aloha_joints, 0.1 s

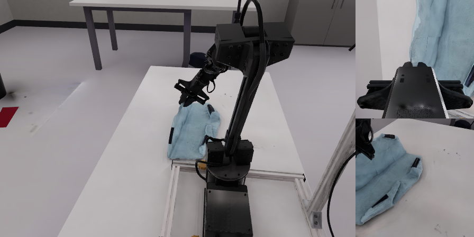R joints 10 -17 50 44 47 -15, 211 118 129, 19 52 -84, -1 -85 -53, 9. Camera -418 64 524, 80 9 -59, 12 -99 0
[0.181, -0.297, 0.865, 0.767, 0.820, -0.254, 0.16]

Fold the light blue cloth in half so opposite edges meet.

[-0.099, -0.289, 0.939, 0.892, 0.933, -0.531, 0.00]
